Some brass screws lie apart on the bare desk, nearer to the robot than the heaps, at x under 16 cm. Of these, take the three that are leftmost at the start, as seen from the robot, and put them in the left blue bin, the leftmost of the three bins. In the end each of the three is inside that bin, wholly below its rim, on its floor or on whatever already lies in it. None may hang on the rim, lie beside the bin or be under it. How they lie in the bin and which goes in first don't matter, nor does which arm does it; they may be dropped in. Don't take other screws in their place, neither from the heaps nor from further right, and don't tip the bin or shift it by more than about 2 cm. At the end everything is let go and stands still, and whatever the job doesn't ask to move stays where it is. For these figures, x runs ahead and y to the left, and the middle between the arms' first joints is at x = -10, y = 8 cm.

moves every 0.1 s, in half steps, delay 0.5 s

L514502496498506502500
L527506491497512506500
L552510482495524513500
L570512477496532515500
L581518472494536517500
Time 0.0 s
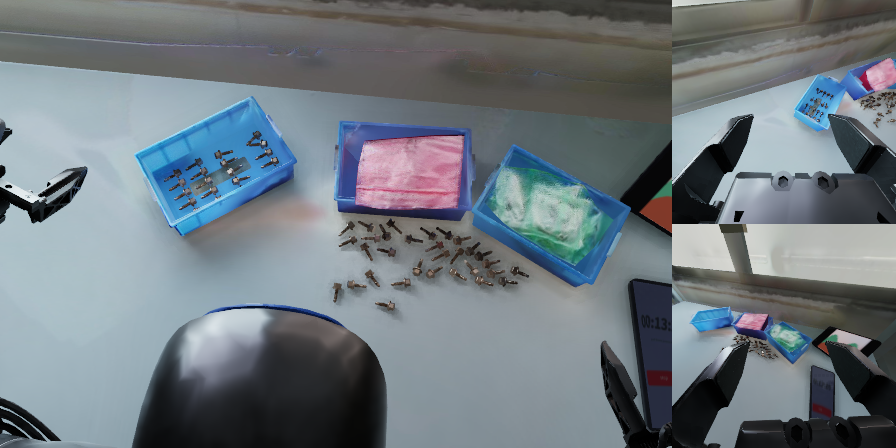C572 R568667281472526592596504528082e548674218 L438675323541560568588493453082e426666258

L583518472494538517500
L562512478496528515500
L562514478494528515500
L568518476494530515500
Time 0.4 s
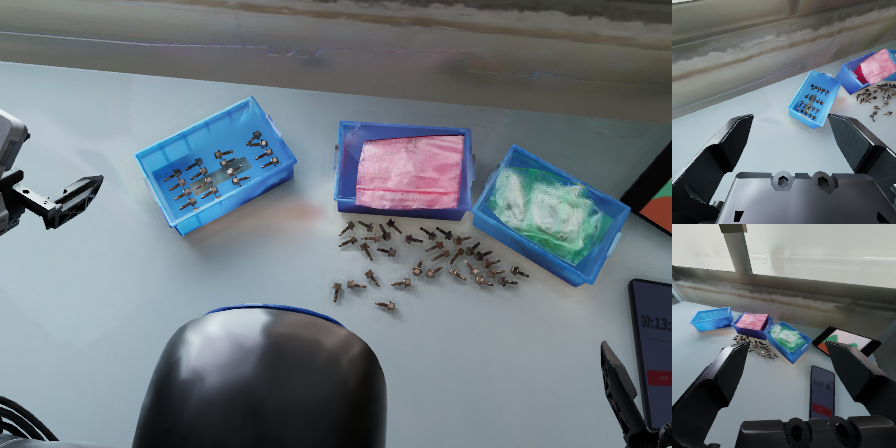C572 R568667281472526592596504528082e548674218 L447677321546565561581497442082e426665259

L558516479495526513500
L558520477494528515500
L566522476494530515500
L556518479495526513500
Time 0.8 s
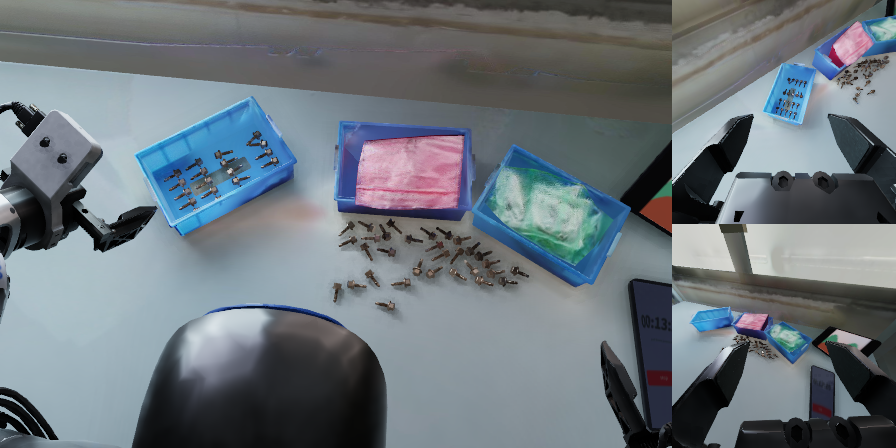C572 R568667281472526592596504528082e548674218 L457679317550570551571501429082e426665261

L558524477494526515486
L564526476492530515486
L556522479493526513492
L555528475492528515484
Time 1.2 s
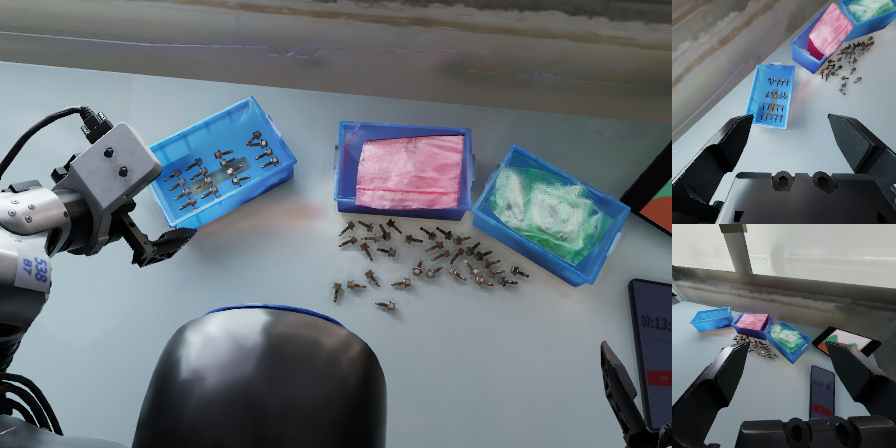C572 R568667281472526592596504528082e548674218 L470682313552576538555504417082e428664267

L561530474494530517484e531488543
L554522481495526513491
L551532476490526513484
L558534477492528515485
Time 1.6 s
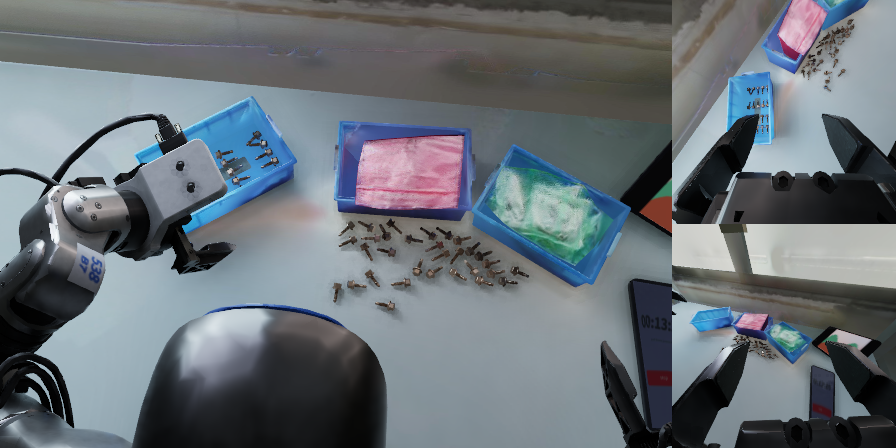C572 R568667281472526592596504528082e548674218 L480685309552581527540505408065e432662274

L552528482495526513492
L548536482496526515484
L551538486496528515485
L549530490497524512492
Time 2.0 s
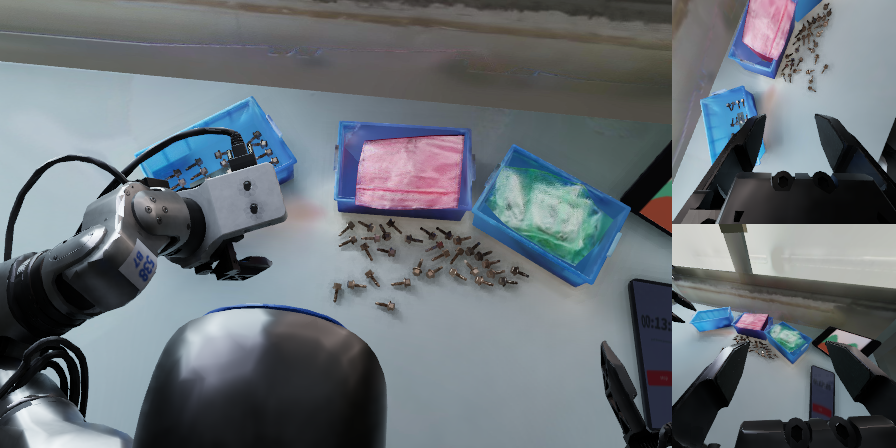C572 R568667281472526592596504528082e548674218 L488689306549586517526504404047e437661280

L537534493499520512500
L530534496499518510500
L530530498501518508500
L524524499501514506500
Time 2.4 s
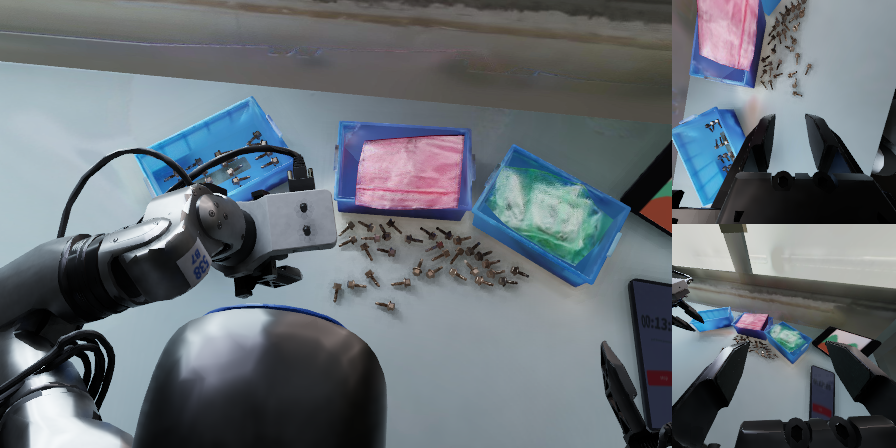C572 R568667281472526592596504528082e548674218 L499695302543590503506501400025e445661285

L516514502502508504500
L512510503e509490507
L511508505e505492505
L512510501
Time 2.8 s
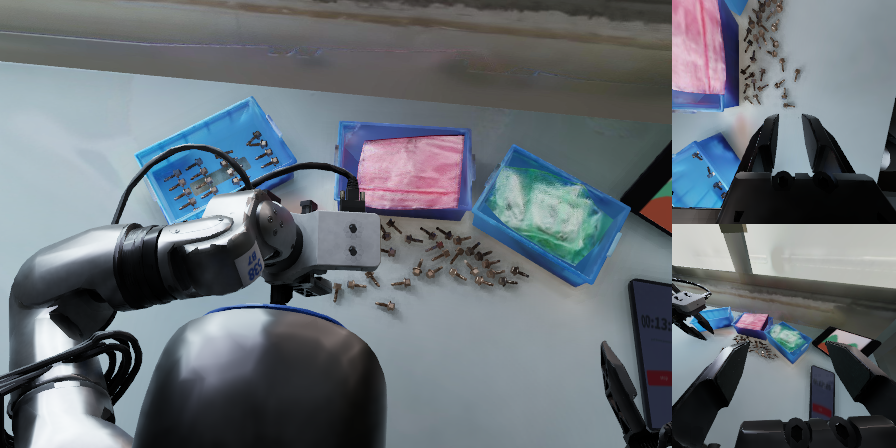C572 R568667281472526592596504528082e548674218 L504701300538593498496499400024e450660288

L510512503
L512512501
L510512503
L511506505
